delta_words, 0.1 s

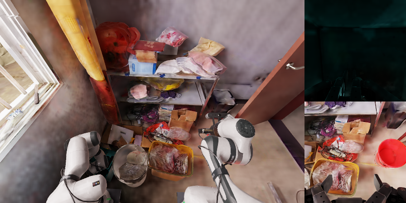R 359 722 411, 3 89 46, 100 -1 -4, 89. L -478 1493 446, 1 100 0, -29 0 -96, 14. Camera 1524, 1 73 68, 100 -1 0

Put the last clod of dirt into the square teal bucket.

L up 42 tipaway 0 open 1
